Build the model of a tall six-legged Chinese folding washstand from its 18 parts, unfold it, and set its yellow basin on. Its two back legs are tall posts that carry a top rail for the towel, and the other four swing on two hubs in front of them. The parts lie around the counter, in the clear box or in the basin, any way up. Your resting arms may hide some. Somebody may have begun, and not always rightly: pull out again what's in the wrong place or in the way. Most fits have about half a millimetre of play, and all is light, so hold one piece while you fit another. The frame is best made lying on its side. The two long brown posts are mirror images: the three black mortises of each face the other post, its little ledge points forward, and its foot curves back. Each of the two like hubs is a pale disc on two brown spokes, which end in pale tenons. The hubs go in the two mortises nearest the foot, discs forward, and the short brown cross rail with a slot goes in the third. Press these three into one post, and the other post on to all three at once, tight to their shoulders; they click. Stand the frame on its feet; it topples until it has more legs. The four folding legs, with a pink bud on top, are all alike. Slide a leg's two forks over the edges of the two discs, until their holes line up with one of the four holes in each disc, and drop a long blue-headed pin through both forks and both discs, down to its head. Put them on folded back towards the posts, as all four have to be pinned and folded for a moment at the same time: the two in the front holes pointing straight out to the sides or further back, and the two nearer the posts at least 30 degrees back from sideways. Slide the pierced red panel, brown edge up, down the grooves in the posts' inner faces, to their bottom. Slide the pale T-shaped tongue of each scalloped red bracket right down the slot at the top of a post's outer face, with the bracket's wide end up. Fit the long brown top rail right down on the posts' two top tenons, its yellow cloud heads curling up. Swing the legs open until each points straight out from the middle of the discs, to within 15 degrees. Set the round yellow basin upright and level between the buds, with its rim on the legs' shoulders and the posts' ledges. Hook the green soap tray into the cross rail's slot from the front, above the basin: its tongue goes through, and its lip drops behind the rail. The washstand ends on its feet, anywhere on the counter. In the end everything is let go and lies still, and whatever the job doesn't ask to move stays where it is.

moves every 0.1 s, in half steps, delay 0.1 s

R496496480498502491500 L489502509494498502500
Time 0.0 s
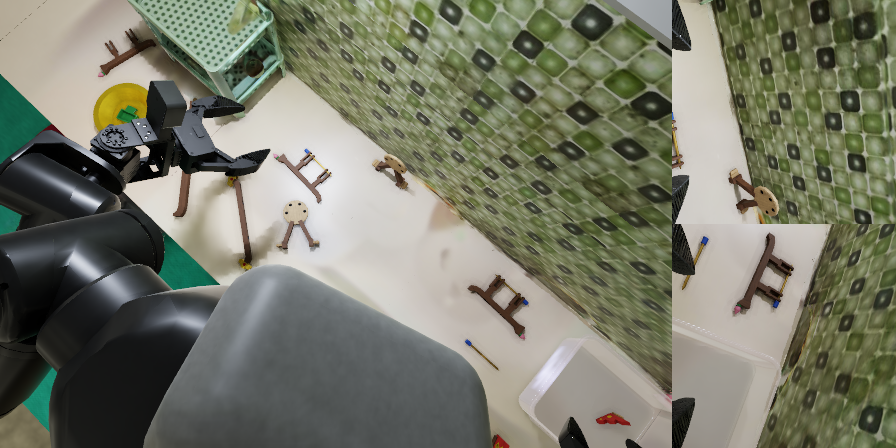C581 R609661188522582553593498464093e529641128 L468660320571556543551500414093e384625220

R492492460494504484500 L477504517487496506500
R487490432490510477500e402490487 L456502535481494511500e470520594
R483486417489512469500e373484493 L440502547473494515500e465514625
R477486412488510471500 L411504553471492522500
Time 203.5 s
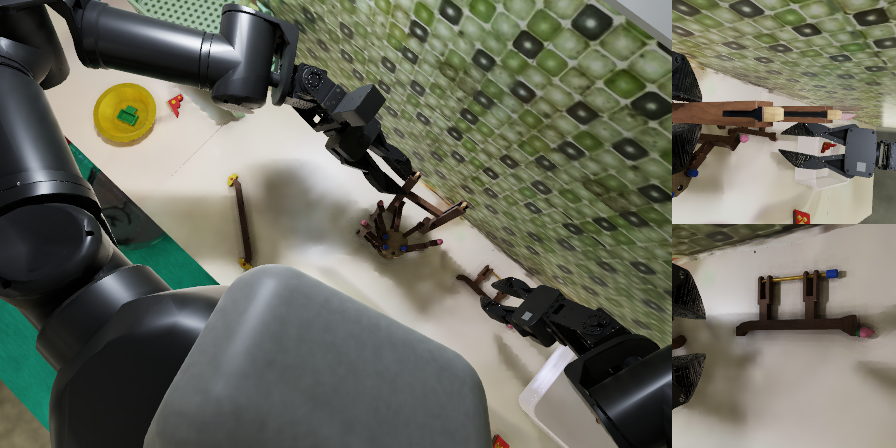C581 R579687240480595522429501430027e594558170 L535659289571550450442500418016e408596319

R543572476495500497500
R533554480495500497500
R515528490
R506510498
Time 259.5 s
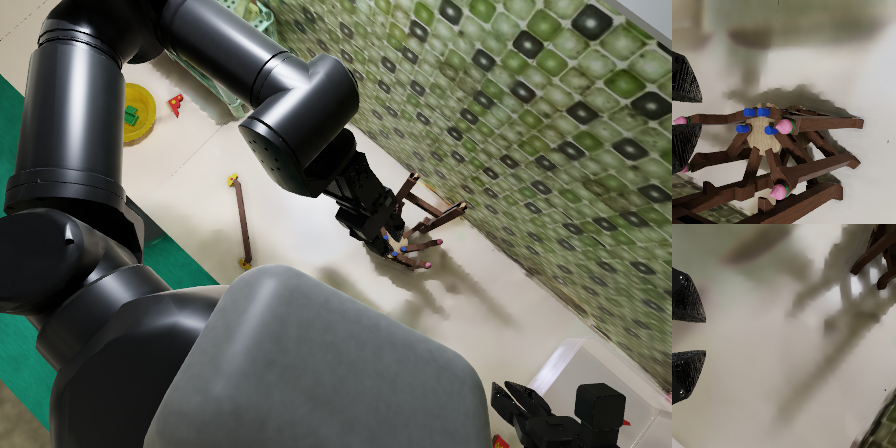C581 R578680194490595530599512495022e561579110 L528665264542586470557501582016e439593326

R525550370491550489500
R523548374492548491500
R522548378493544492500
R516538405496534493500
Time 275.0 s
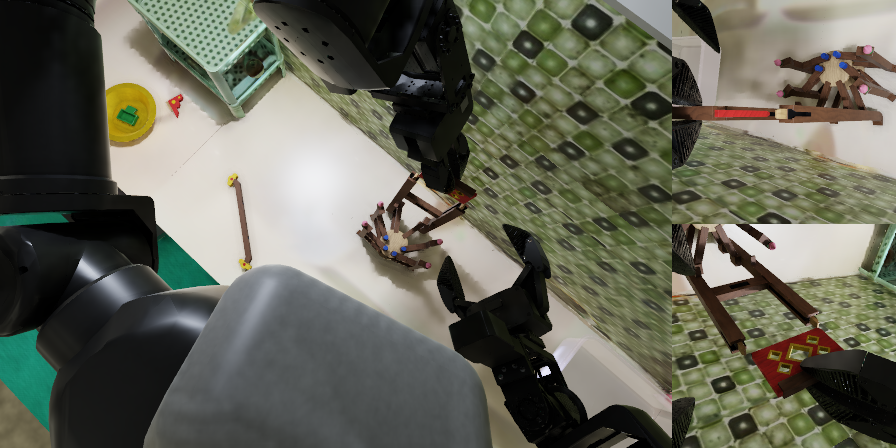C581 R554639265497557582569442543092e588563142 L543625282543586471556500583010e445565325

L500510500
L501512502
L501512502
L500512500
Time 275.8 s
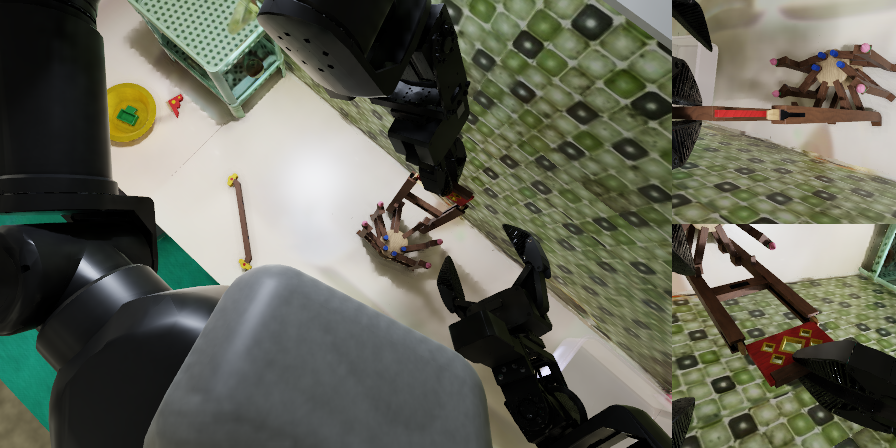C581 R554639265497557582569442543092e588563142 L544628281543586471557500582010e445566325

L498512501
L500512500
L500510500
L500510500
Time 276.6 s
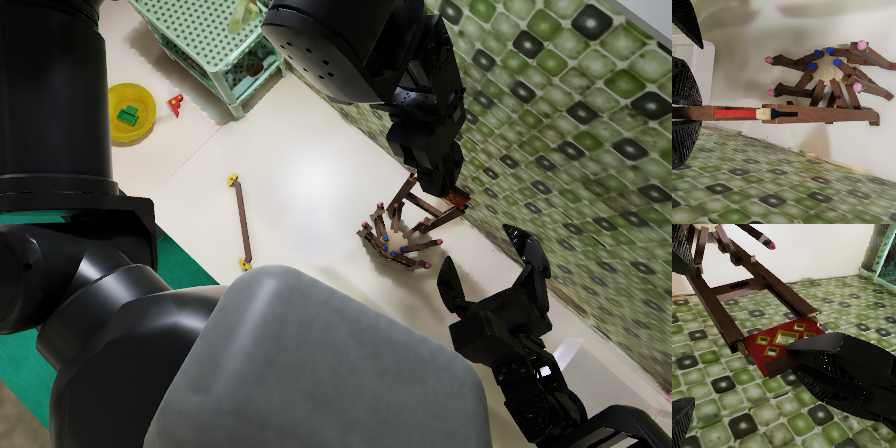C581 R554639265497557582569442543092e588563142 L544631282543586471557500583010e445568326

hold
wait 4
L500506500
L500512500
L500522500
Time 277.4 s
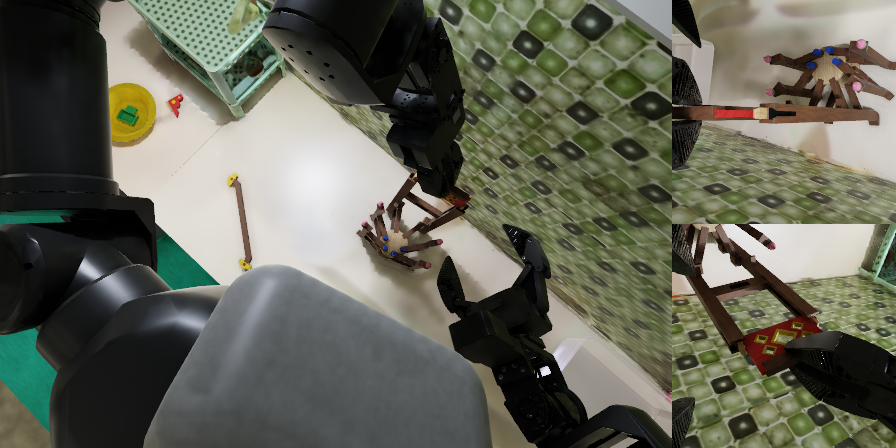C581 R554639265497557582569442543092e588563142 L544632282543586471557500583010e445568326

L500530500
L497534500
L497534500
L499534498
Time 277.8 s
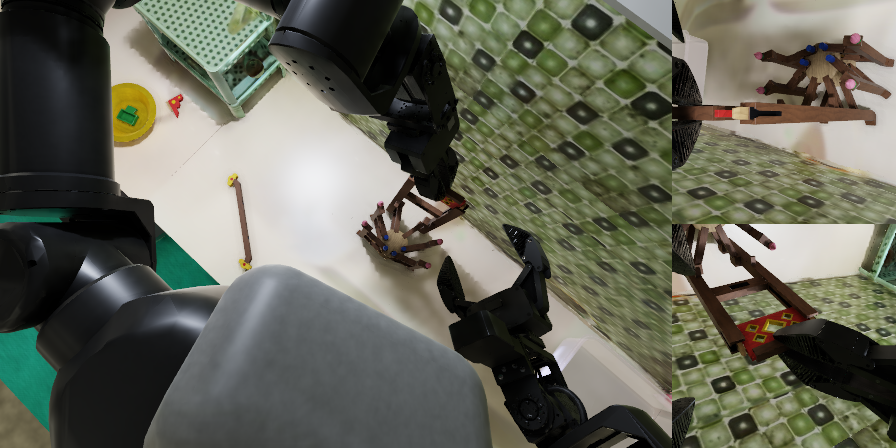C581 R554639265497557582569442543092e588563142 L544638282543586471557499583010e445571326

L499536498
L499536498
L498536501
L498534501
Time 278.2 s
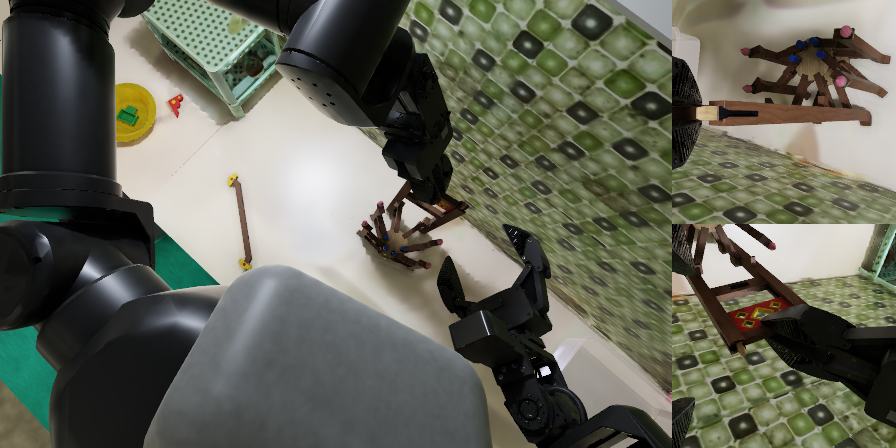C581 R554639265497557582569442543092e588563142 L544644282543586471556499583010e445575327

L499532498
L499526498
L499522498
L499514498
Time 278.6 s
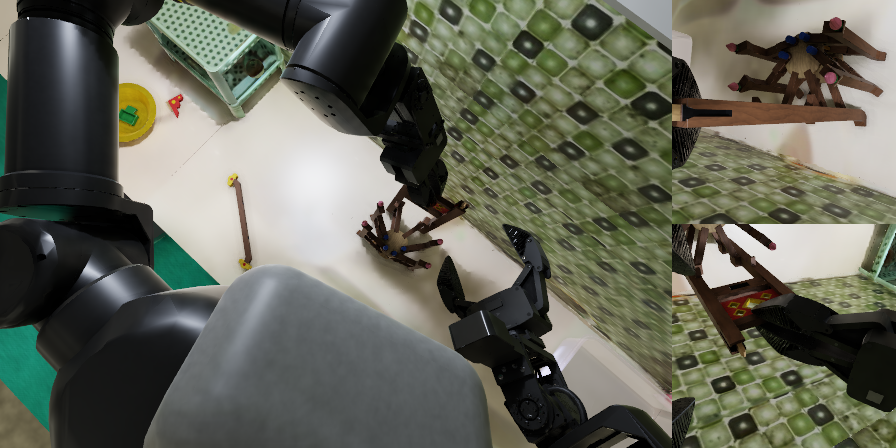C581 R554639265497557582569442543092e588563142 L544650282543586471556500583010e445577327

L499508498
hold
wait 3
L498502501502500499516
L498502501502500499516
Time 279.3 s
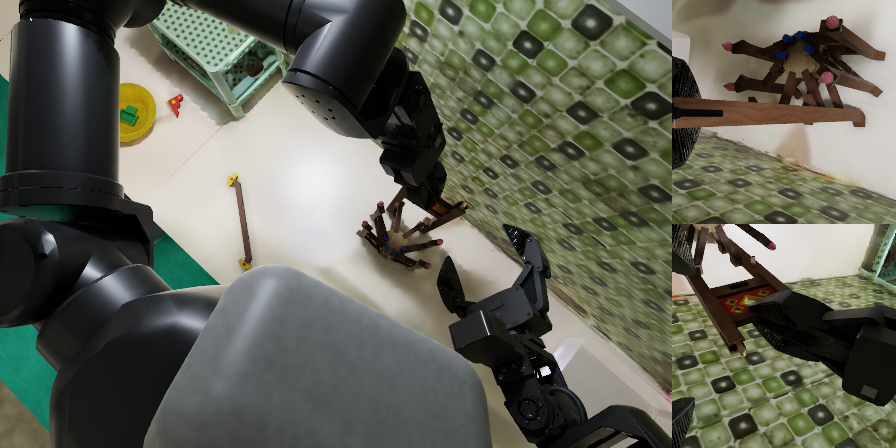C581 R554639265497557582569442543092e588563142 L544651282543586471556499583010e445578327

L499502498500500500514
L500498500500500500506
hold
hold
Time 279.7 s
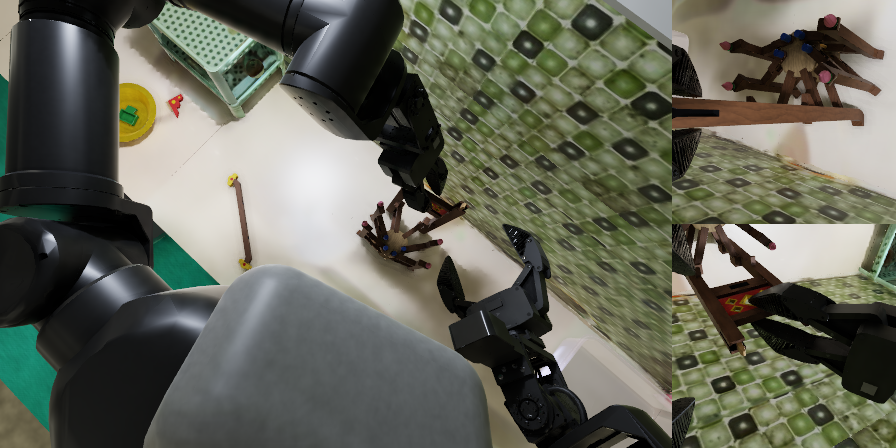C581 R554639265497557582569442543092e588563142 L544652282543586472556499583024e444578327

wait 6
L497490503
L491482505
L486466512
L481456514
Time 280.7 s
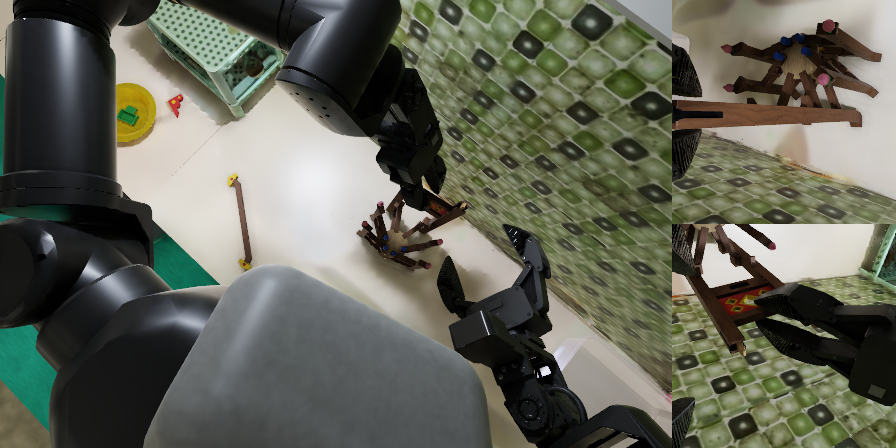C581 R554639265497557582569442543092e588563142 L542650282542586471557500582024e443577327

R515510487495506504500 L479446518
R530520474492512507500 L476442521
R548528461491520508488e478566437 L477438522
R559532452489524509488e472530443 L477436520500498494500
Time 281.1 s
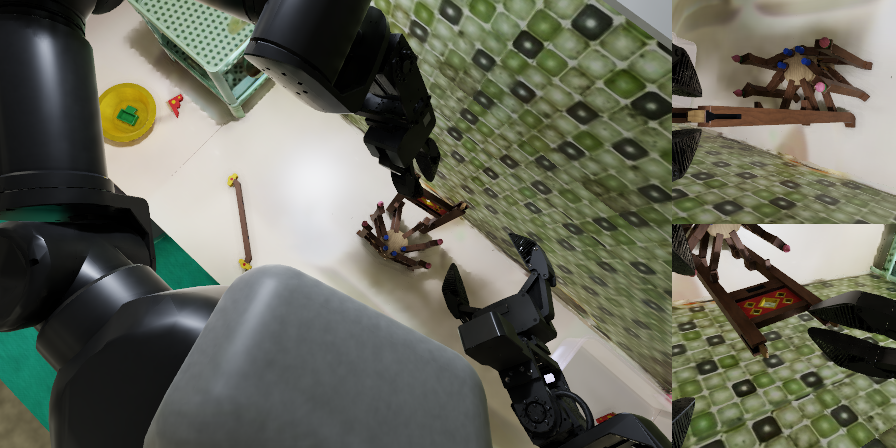C581 R559642261500561579573446542092e586566137 L537640286542586471557500582024e436573327

R565536447489528512482 L482428516501498489500
R581542438488532510487 L486424515500498484500
R596552425485538507482 L495432510500498482500
R597558419484540509486 L500440506500496482500
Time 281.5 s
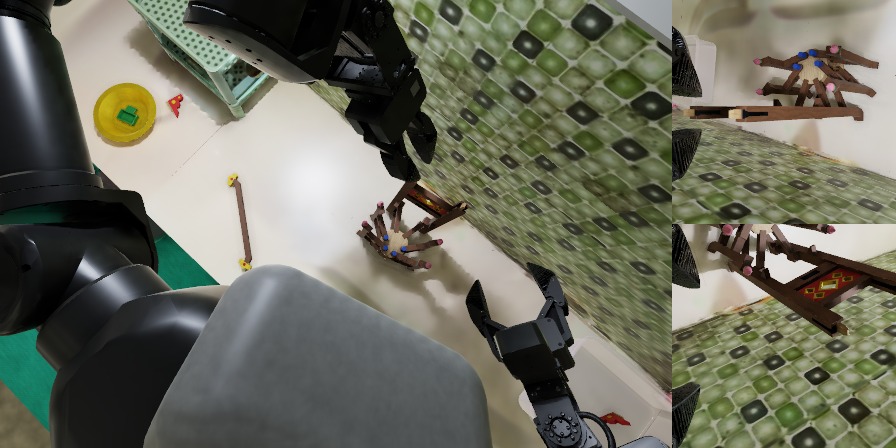C581 R571650250510568573584455530074e581562131 L533626288549582471556496583024e428569325

R598562415487542509479 L500466500499498490500e472490492
R601562412488544508485 L501488502e488490495
R602566407488546508479
R603562411492546507485
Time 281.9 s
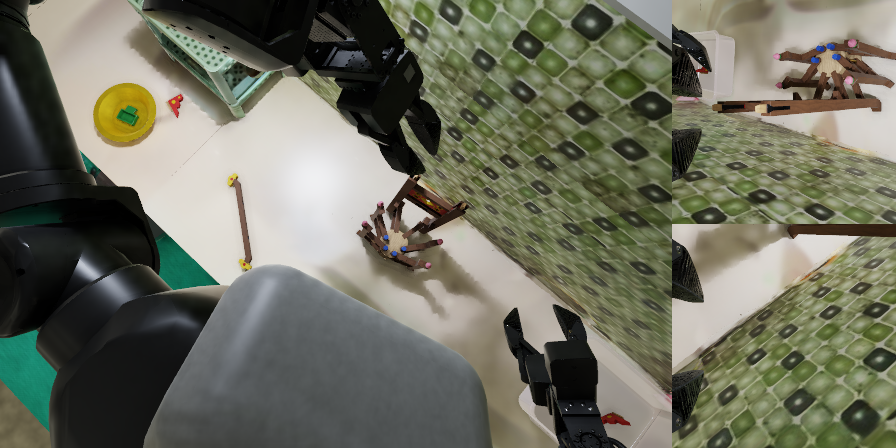C581 R591663233525575561593463507052e577555130 L533620289554579472554493584024e423568324

R598560408497550508479
R595560402499552508485
R590558396505556509486
R586556391509560511492
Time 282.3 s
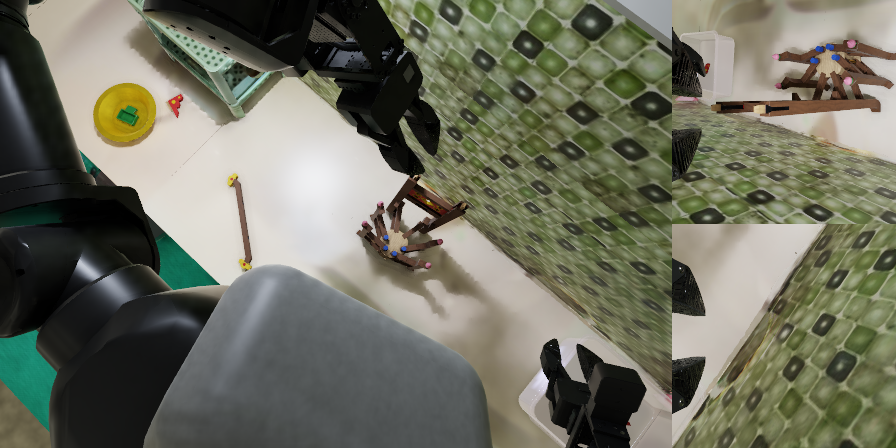C581 R610674215540577549591469474031e577557128 L533620289554579472554493584024e422568324

R582556387515560511495
R582554387516560510500
R578558382518562508500
R578554385521560506500
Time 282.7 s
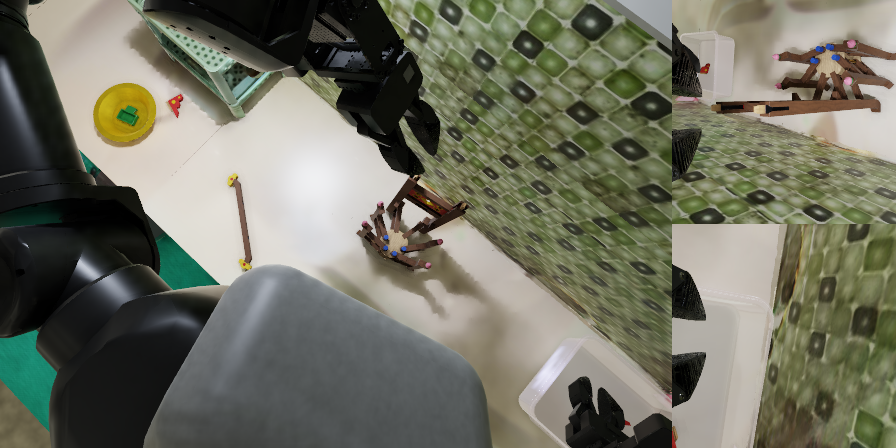C581 R627684193554576537573481434025e576562125 L533620289554579472554493584024e422568324

R570554392522554504500
R567548400523552502500
R549538426517538501500
R535528446511526501500
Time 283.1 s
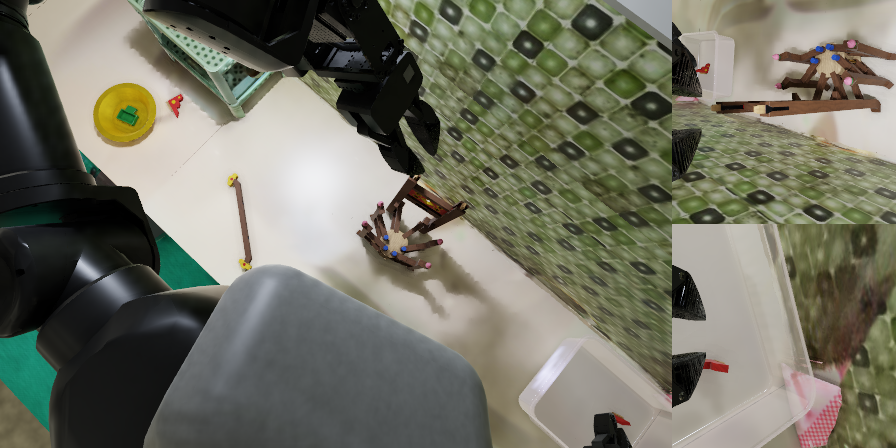C581 R642694173564572527542496409025e577571123 L533620289554579472554493584024e422568324

R520512475507514499500
R506504492
hold
hold
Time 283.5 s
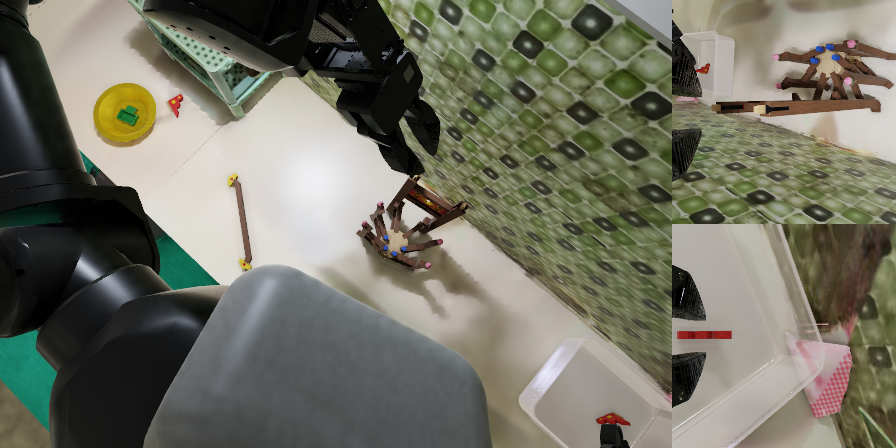C581 R645696168566571524534500406025e578574123 L533620289554579472554493584024e422568324

hold
R507508505
R514518507
R523526512
R532528512
R530526514
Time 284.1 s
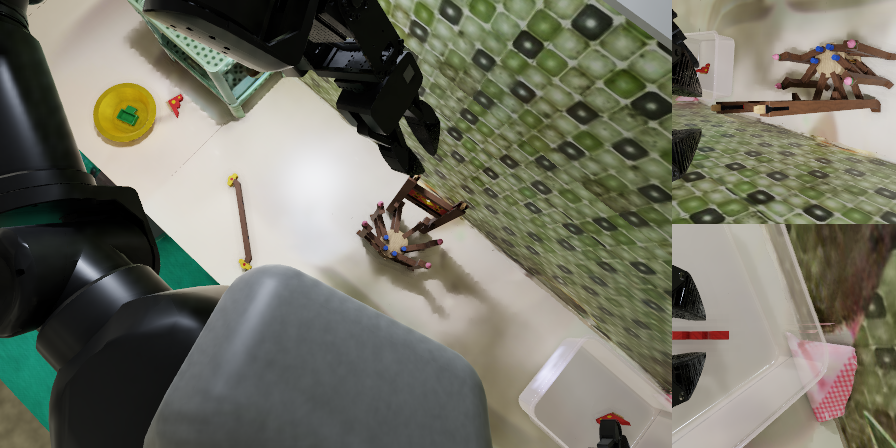C581 R648700169566571524534500406025e578579124 L533620289554579472554493584024e422568324

R526522509
R519516507
R515510505
R507504505
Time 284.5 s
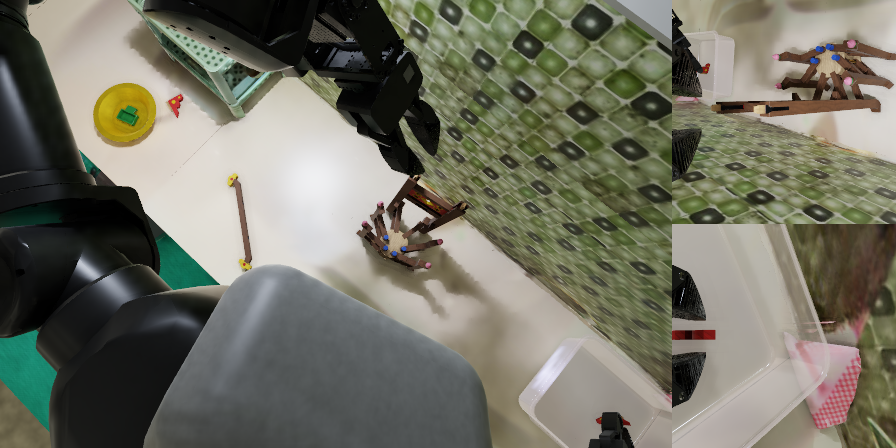C581 R652705170566571524534500406025e579584125 L533620289554579472554493584024e422568324

R503500503
hold
hold
R501500502498500501475
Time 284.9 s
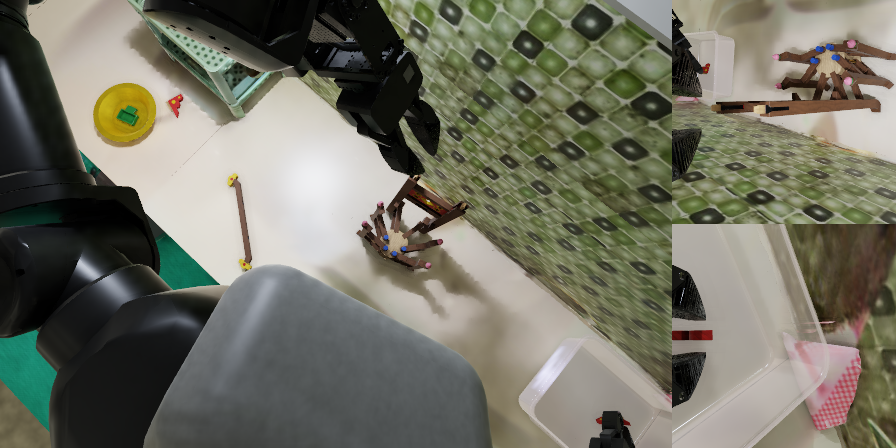C581 R653705171566571524534500406025e579585125 L533620289554579472554493584024e422568324

R501500502498500501475
R503498500500500500483
R502500499500500500494
R502500499500502500494
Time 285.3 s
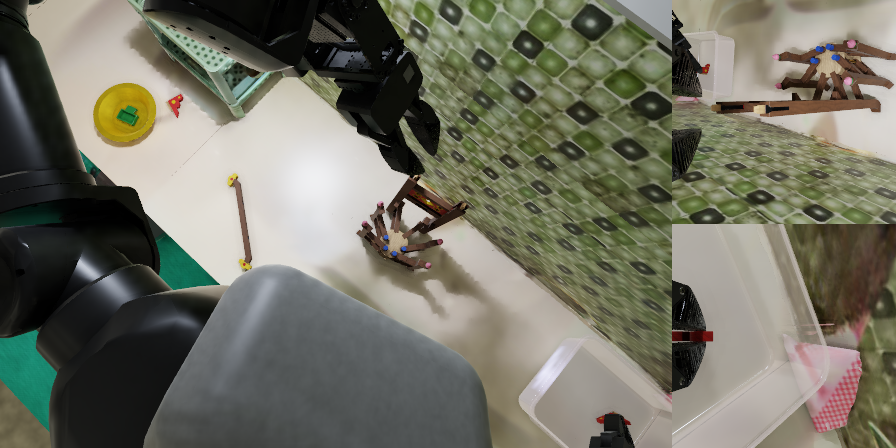C581 R653705171566572524534500406007e579585125 L533620289554579472554493584024e422568324

R502500499500502500494
hold
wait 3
R500488500 L493506492490496498500
R500476500 L487514485481492493500
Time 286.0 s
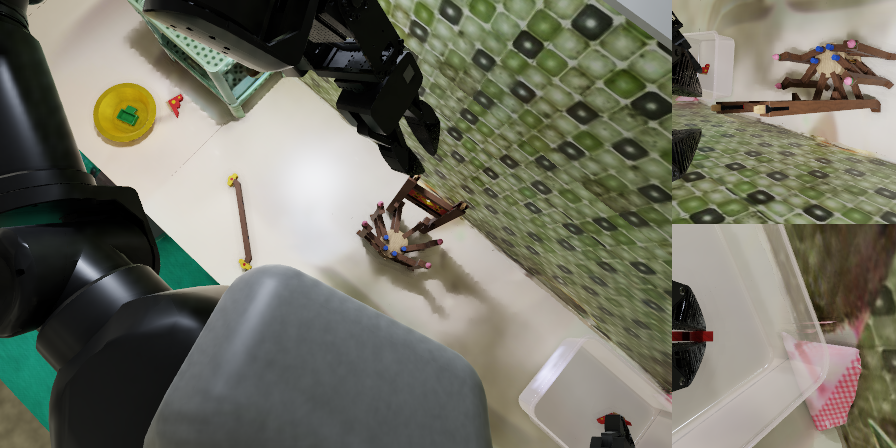C581 R653705171566572523534500406007e579584125 L533620288555578471554493584024e421569324

R491460502494492500494 L472530474465484493500
R481454506490486501494 L461540465452480494500
R461452513481472503494 L455548460442480494500
R443454517474460504493 L452552457438480495500
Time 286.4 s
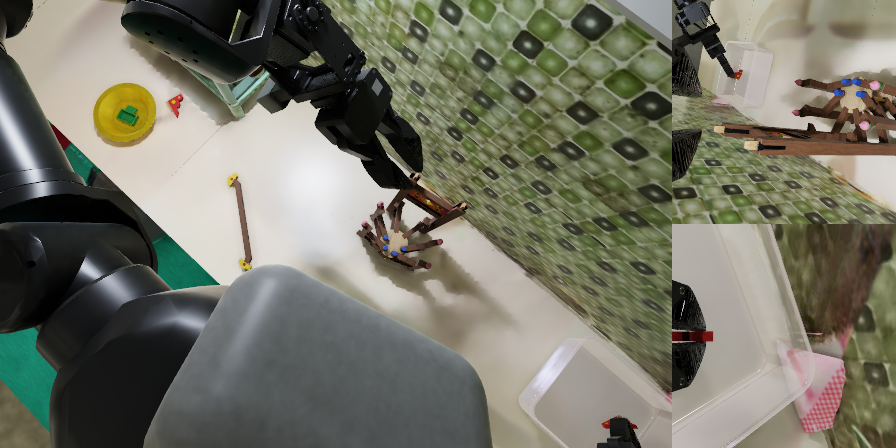C581 R650698172563573525541495409008e578576124 L529624282564565458545513588024e408577320

R430458520470450505494 L450556454435482498496
R420466524467444505494 L450556454433484499500
R416466528470438505493 L450558454432488501500
R414466529471436506494 L448558452433490502500
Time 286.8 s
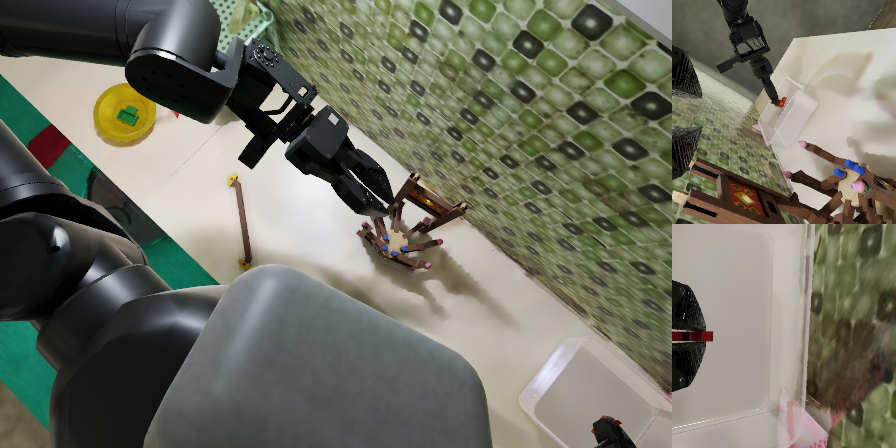C581 R635690177551581529572479433008e576561125 L520632273571538441538550578022e393585312

R417468524473436502494 L454558455434492504500
R416468528477436501494 L456556456436496505500
R412470523480434501494 L472548458449500505500
R413468525483432502494 L484540461460500506500
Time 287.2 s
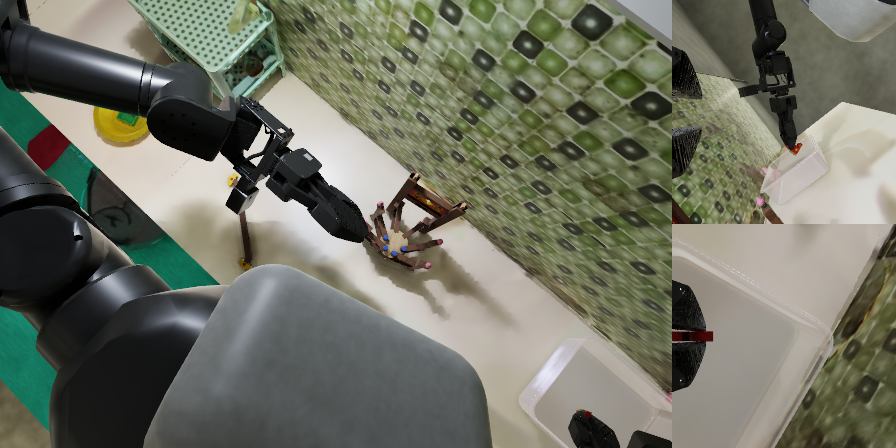C581 R618683183534588534593472478008e573548130 L512641264574509433535579550021e391590310

R413468522486434502493 L498524467476500502500
R413468525489432499493 L506518474487502503500
R415470523492432499494 L507506486
R413470522494432500494 L502504496
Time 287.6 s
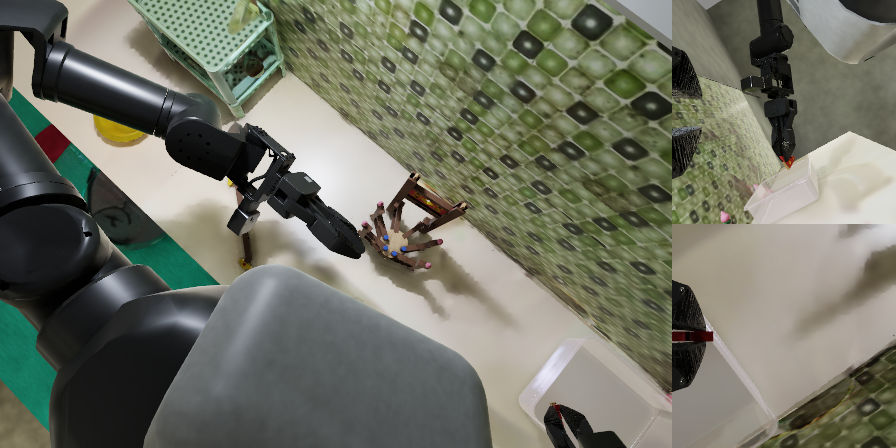C581 R600677188516591539592472527008e570538135 L511645258573500432535586537021e395594313

R415470521497432497494
R413470522502432496494
R415470523505432496494
R416468522507432496494
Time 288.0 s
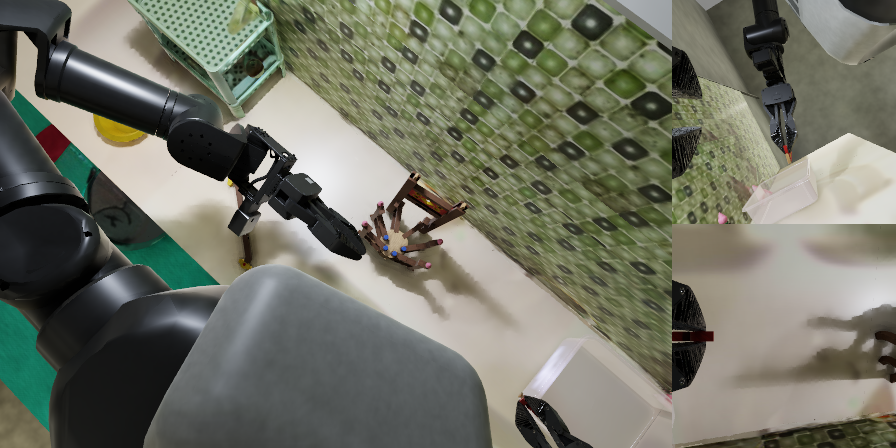C581 R582670194498591542566470568008e567531139 L511645258573500431535586536021e396594313

R417468524513434494494e482492492
R420468524515434493494e484496485
R419466528519436494494
R420468532523436493494
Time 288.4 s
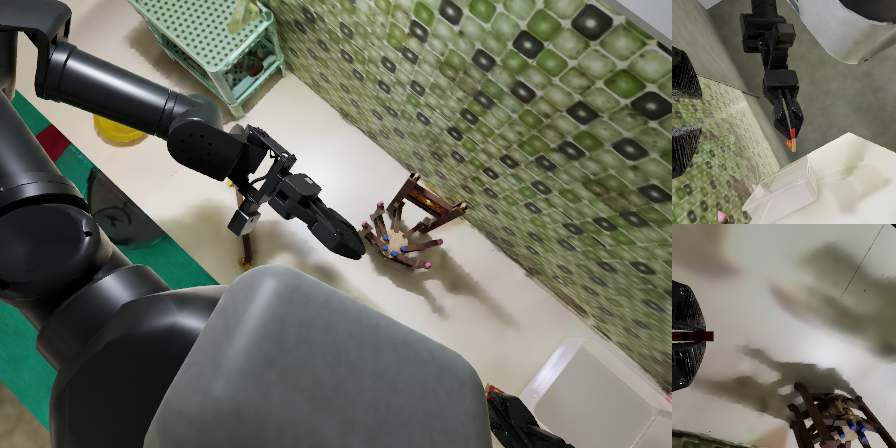C581 R565664198480587545525460588008e564530138 L511645258573500432534587536021e396594313

R425472538527440495494
R429474546528442499494
R438480554531446502494
R446484560535450504494
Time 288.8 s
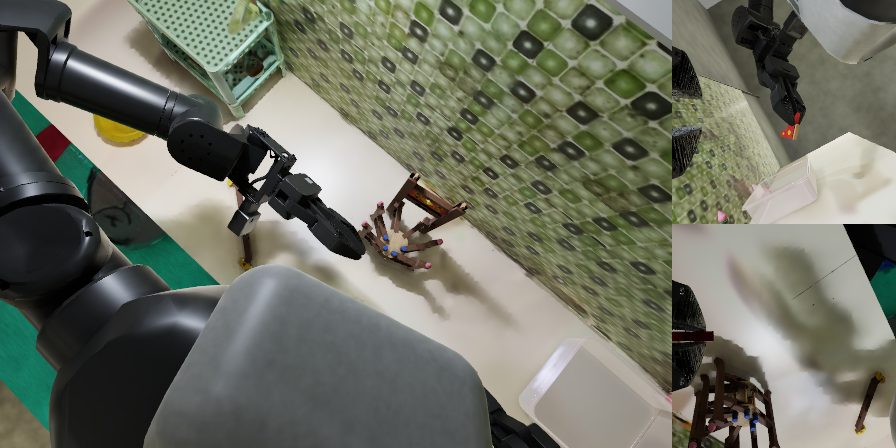C581 R549658206461578548487443581008e567536134 L511645258573500432534587536021e396594313

R447488564539452506494
R447488564542454506494
R448488566545458506494
R448488566545460506494
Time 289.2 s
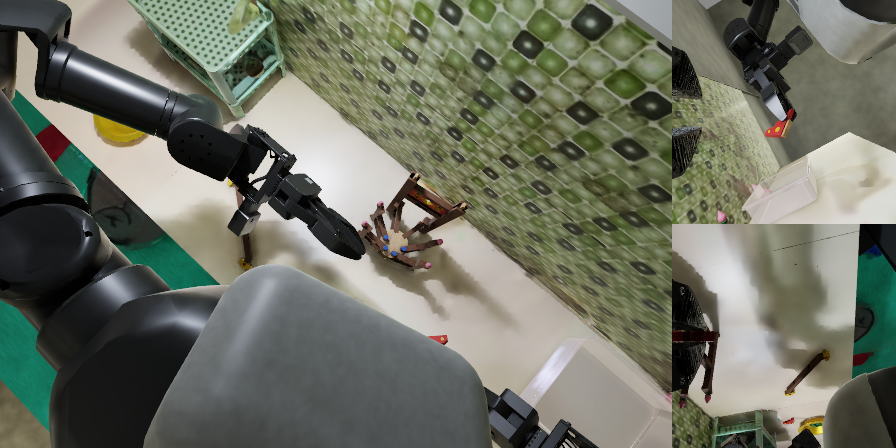C581 R537655219440562551465423553008e577555131 L511645258573500432534587536021e396594313

R448486568548464506494
R449486570553468507494
R448486568556472507494
R448484568556474507494
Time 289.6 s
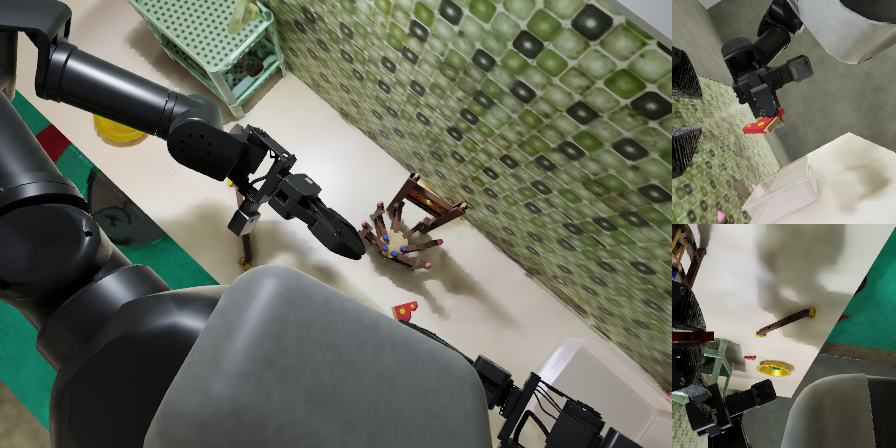C581 R526653232424540551460409512007e582586130 L511645258573500432534587536021e396594313

R451484563553478507494
R457486561551484507494
R466492543538490504494
R474494531527492503494
